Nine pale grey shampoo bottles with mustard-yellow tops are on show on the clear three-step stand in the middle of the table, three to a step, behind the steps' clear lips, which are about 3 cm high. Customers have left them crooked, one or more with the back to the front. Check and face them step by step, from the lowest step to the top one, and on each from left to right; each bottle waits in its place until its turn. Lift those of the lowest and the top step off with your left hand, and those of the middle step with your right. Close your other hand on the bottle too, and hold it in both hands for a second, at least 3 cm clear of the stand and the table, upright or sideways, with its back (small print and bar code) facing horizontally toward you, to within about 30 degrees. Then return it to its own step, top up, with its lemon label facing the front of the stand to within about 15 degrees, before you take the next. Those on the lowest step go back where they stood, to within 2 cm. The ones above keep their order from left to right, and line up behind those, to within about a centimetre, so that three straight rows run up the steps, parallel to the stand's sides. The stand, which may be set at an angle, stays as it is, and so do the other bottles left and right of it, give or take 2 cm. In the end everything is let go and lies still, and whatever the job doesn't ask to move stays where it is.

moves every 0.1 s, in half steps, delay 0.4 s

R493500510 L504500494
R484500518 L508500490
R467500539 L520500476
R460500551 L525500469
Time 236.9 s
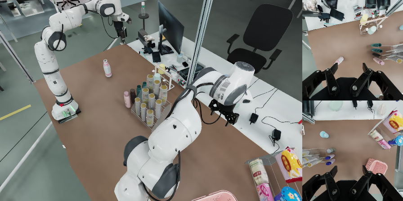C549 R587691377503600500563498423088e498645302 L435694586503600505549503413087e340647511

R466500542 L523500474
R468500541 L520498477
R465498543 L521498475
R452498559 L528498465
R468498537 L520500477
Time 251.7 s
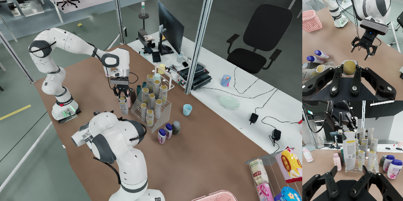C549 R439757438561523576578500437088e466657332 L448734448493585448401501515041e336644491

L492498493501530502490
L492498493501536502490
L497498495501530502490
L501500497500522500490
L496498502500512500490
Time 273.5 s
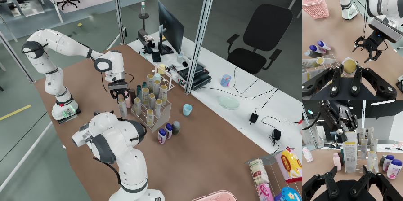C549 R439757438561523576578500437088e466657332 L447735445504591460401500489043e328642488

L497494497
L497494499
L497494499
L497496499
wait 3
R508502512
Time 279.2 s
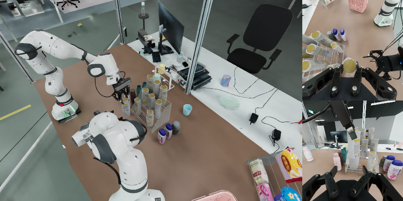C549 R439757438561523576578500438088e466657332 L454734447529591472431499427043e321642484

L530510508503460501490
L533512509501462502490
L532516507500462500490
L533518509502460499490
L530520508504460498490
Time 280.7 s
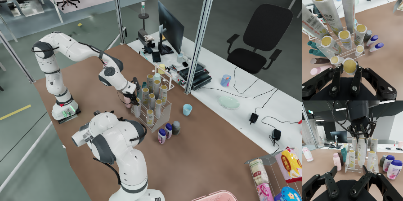C549 R439757438561523576578500438088e466657331 L474743454538591513534499406043e345647490

L522518519503462501490
L523518516503462501490
L522518514501462502490
L518518516503462501490
L518516516503460501490
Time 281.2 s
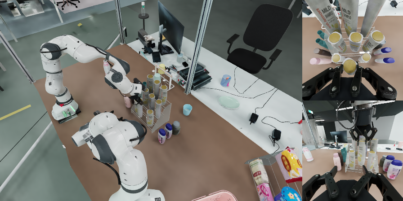C549 R439757438561523576578500438088e466657331 L479748458531592526566499424043e355651490

L514518511503460501490
L512518508502462499490
L507528506502464499490
L502540504501466502490
L501546502501480502490
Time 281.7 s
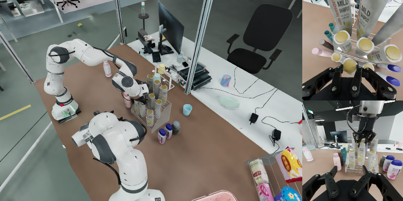C549 R439757438561523576578500438088e466657331 L483752462519592535588500453043e366658489

L504542500501494502490
L503530501
L501524502502498499490
L501518502
L501516502
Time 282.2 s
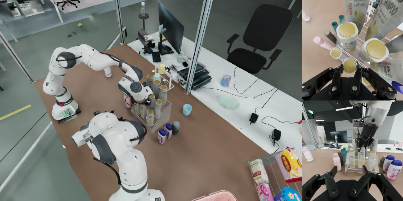C549 R439757438561523576578500438088e466657331 L484761463508592539598500478043e374666486

L501514502
L501518502
L503520501
L503514501
L503510501
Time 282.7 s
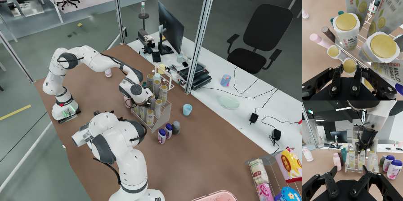C549 R439757438561523576578500438088e466657331 L484766463508592539598500480043e375667486

L502510504
L502508504
L501506502
L501504502
L501504502
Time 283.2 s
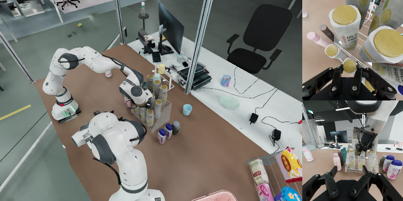C549 R439757438561523576578500438088e466657331 L484769463508592539598500480043e376668486

L501504502
L501504502
hold
hold
hold
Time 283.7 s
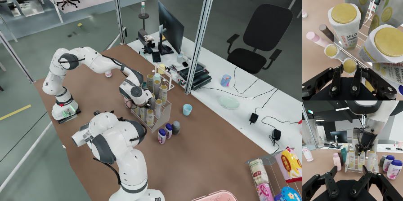C549 R439757438561523576578500438088e466657331 L484769463508592539598500479043e376668486

hold
L500502500500500500521
L500502500500500500521
L500502500500500500521
L499500498500500500515
L498480490500500500507
L496464486
L495442476501504502500
L497436470499508503500
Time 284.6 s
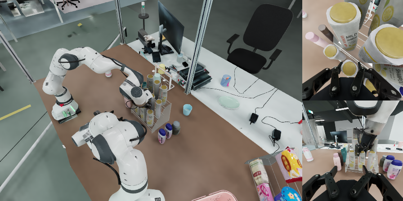C549 R439757438561523576578500438088e466657331 L484770464508591540598500479061e376668486

L499450474499506503500
L514468467499518503506
L526482460499528503506
L525486464500522500505
L520490476500516500500
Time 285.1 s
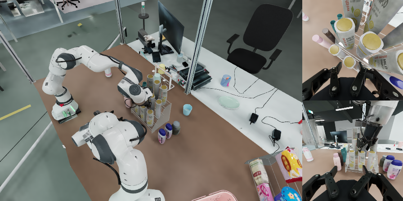C549 R439757438561523576578500438088e466657331 L484759458510591540597500476064e374666484

L520494477500516500500
L521496475500516500500
L515498480501512502500
L513496485500510500500
L511494491500508500500
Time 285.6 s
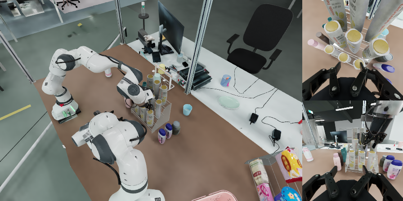C549 R439757438561523576578500438088e466657331 L489754451517591537591500459070e375667482

L505498491
L505498491499506503500
L508498490501508502500
L510496489500510500500
L507498490500508500500
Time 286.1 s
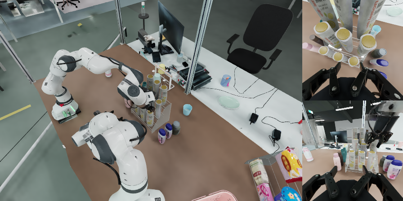C549 R439757438561523576578500438088e466657331 L493754446521591535587500450070e376669481

L502500495
hold
hold
hold
L503512503
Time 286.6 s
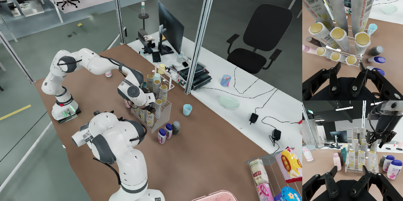C549 R439757438561523576578500438088e466657331 L494753444522591534583500445070e377670480

L508524507
L512540512
L510542513
L508534512
L506522508
L506516508
L503516507
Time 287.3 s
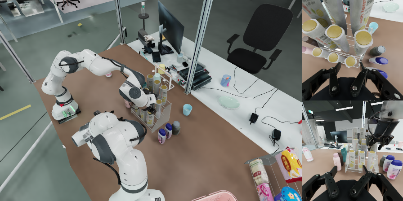C549 R439757438561523576578500438088e466657331 L496759446522591534583501444070e379672481

L503516507
L503514505
L504512505
L504512505
L504512505
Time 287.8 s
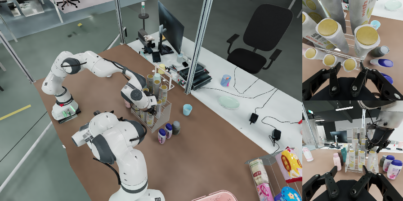C549 R439757438561523576578500438088e466657331 L497765448522591534583501444070e380674481

L502506504500502500460
L501502502500502500460
L501498502500500500460
L498498501500500500460
L498498501500500500460
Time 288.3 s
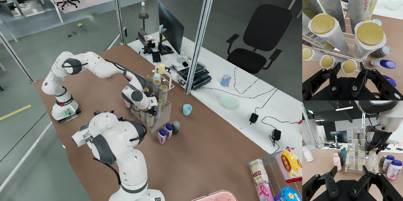C549 R439757438561523576578500438088e466657331 L498768449522591534583501444069e381675481

L498498501500500500460
L498498501500500500460
L498486501500500500460
L498472501
L500444500
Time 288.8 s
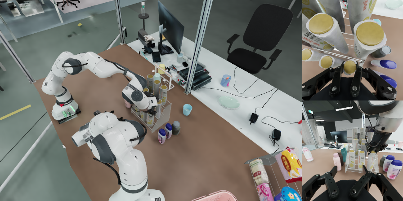C549 R439757438561523576578500438088e466657331 L498768449522591534583501444042e381675482

L500428500
L500436500
L497440499
L497438495498504501490
L497428495
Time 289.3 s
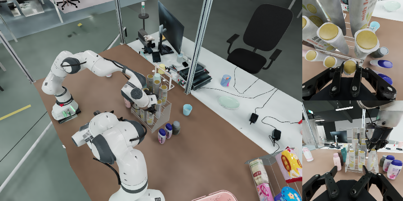C549 R439757438561523576578500438088e466657331 L498761449523591534583500443042e379673482

L490426492500516500490
R500502500 L485434487501528502490
L485452487500522500490
R498502501 L477464484500526500490
L472474473498536501490
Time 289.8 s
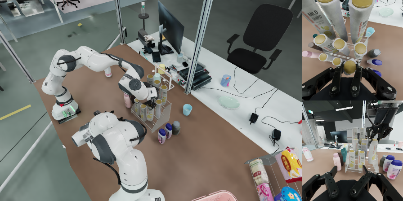C549 R439757438561523576578500438088e466657331 L497744448524592532580500440042e375668482

L461482467497540499490
L456486476499538498490
L449500480499538498490
R498502501 L445502486498540501490
R498502501502500499500 L435496501498540501490
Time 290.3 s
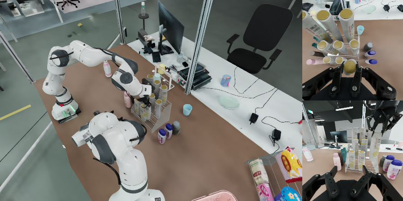C549 R439757438561523576578500438088e466657331 L492734442531592525561501420042e367660484

L428494507497538499490
L452496506499522498490
L456496509499520498490
L451496509498528501490
L445498514497526499490
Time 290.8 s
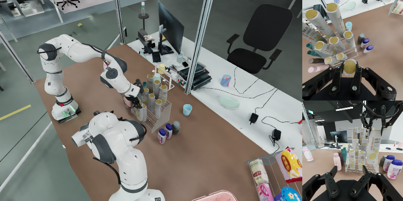C549 R439757438561523576578500438088e466657332 L478733439538592512528501404042e350649487

L439494517499526498490
L443494506497530499490
L449496513497524499490
L458494513499522498490
L465494501498526501490
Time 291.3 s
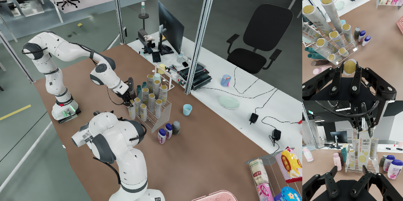C549 R439757438561523576578500438088e465657332 L464733442540592504506501400042e331643484

L471496504497524499490
L481494507499514498490
L482494499499518498490
L486494498498522501490
L486494504496522500490
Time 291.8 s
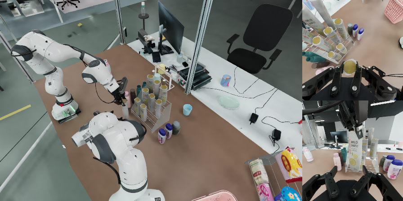C549 R439757438561523576578500438088e465657332 L452733445539592494483501401042e317642481

L487494501497516499490
L491492495497526499490
L497492497499536498490
L500494496498540501490
L502496495498540501490
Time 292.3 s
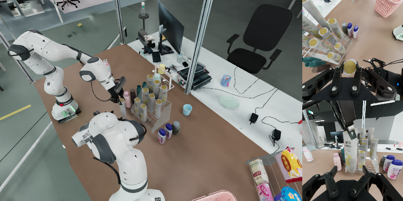C549 R439757438561523576578500438088e465657332 L448733446538592487467500406042e313642483

L504494489498540501490
L504494494497540499490
L502494495498540501490
L502494495496540502490
L504492494498540501490
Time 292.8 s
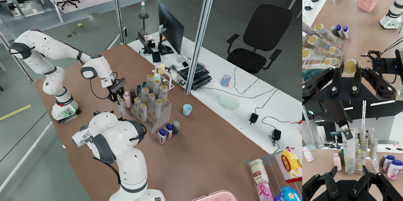C549 R439757438561523576578500438088e465657332 L446733446532592476438501421042e313642486

L504494494497540499490
L503494492497540499490
L504494494496540502490
L505494496498540501490
L503494497498540501490
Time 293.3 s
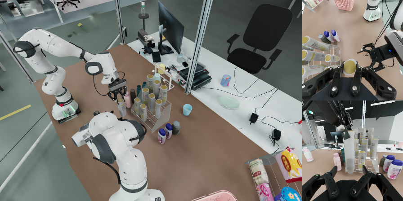C549 R439757438561523576578500438088e465657332 L446733445521592467414501449042e318641488

L503494497498538501490
L501492497498540501490
L505492496498540501490
L503494497500540500490
L504496498500540500490
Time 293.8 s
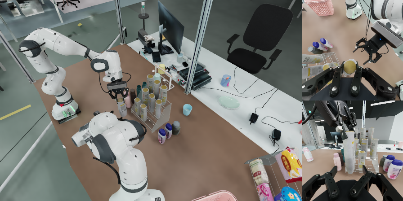C549 R439757438561523576578500438088e465657332 L445733445507592461401500483042e325642489

L502496499500538500490
L502494499498538501490
L502494499498540501490
L503494501501540502490
L503496503501540502490
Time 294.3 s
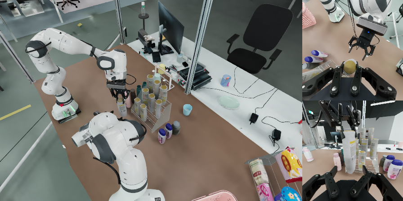C549 R439757438561523576578500438088e465657332 L445733445493592461402500519042e334643489

L504494498500540500490
L502494499500540500490
L502494499500540500490
L503494501500540500490
L503496501500540500490
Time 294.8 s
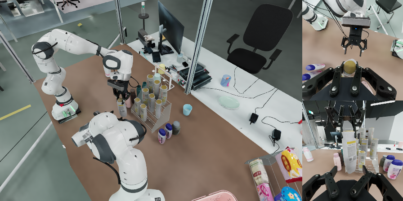C549 R439757438561523576578500438088e465657332 L444733445479592466415500553042e342646489

L503496501501540502490
L502496499501530502490
L504496500500522500490
L502496499500512500490
L502494499
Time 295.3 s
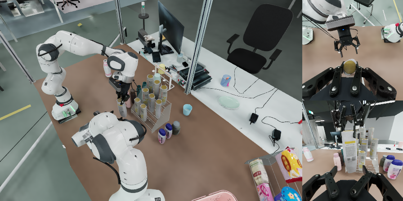C549 R439757438561523576578500438088e465657332 L444733445468592476440501580042e350649488

L504496498
L502498499
hold
L502496499
L502496499
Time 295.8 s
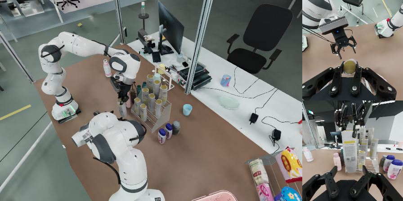C549 R439757438561523576578500438088e465657332 L444733446465591480452500587042e353651487

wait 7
R509502511
R518502520
R528506533
R527508534
R523510531
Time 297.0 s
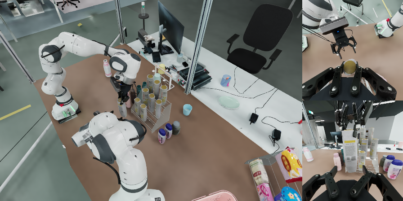C549 R439757438561523576578500438088e466657332 L444733445465591481452500588041e354651487

R512508521
R509506516500500500487
R508506514500500500487
R510506517500500500490
R509508516
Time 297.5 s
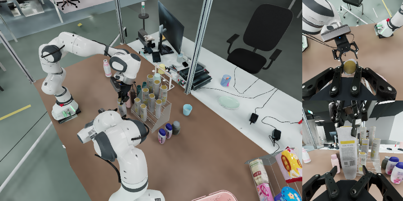C549 R445758445561523576578500438088e468658334 L444733445464591481452500588041e354651487

R507506515
R506506513
R507504515
R504506509500500500460
R503504505500500500460
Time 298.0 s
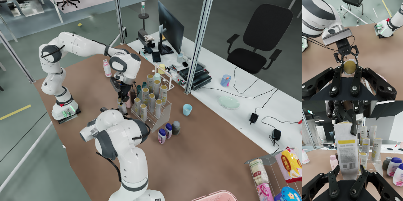C549 R448759448561522576578500437075e469659336 L444733445464591481452500588041e354651487

R499502503500500500460
R499500503500500500460
R501502502500500500460
R501502502500500500460
R501502502500500500460
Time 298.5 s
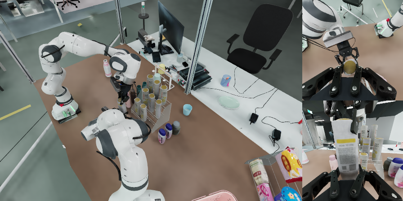C549 R449760449561522576578500438058e469660337 L444733445465591481452500588041e354651487

hold
hold
hold
hold
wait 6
R500500500500500500536
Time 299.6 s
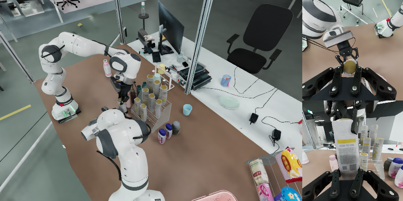C549 R449760450561522576578500438053e469660337 L444733446465591481452500588041e354651487

R500500500500500500536
R499500498500500500536
R497498499500500500527
R493496494500500500519 L503502503501490497490
R493494490500500500510 L503502501500482500490
R483492477 L499502498500472500490
R476488467 L499502498500464500490
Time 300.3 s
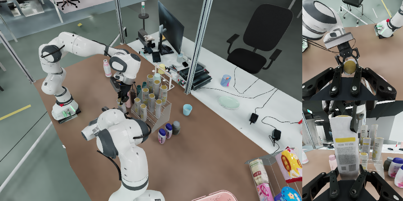C549 R449760450561523576578500438074e469660337 L444732445464591480452500588041e353651487

R474486462 L501502497499460498490
R477488464 L497500499497460499490
R487492475 L502502499499460498490
R492494484 L501504497500460500490
R500498491 L500502496500460500490
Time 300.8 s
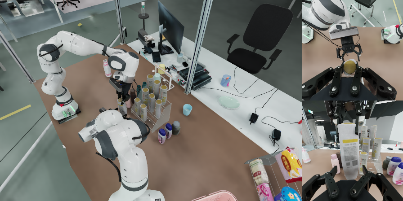C549 R445759446561523576578500438088e468659335 L445732445470592473433499574041e350649488

R503498492496500502500 L501502497499460498490
R509500485494500505500 L501500502499460498490
R514498478491500509500 L498502501499460498490
R526500466485500511500 L502502499500460500490
R531502457482500513500 L504502498500460500490
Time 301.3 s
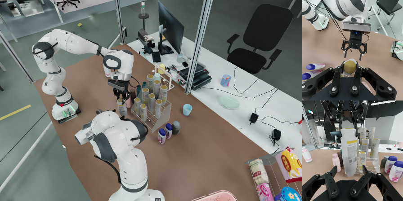C549 R442758441561523576578500438088e467658333 L445732444480591465412499548041e342646489

R540498449481500515500 L501502497500460500490
R544498442481500515500 L501502497499460498490
R549496438481500515500 L499502498499460498490
R550492442481500515500 L501502497499460498490
R531492466489500509500 L502502499501476497490
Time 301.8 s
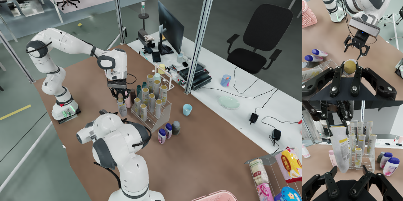C549 R446758436559535573578500437088e470652325 L445732445494592460401499513041e333643489

R535490471489500509500 L500502500502478499490
R544492467485502511500 L503500501500470500490
R543488469487500510500 L503500501501476497490
R543478474489498509500 L498502501501478497490
R546486475485500511500 L501500502500470500490
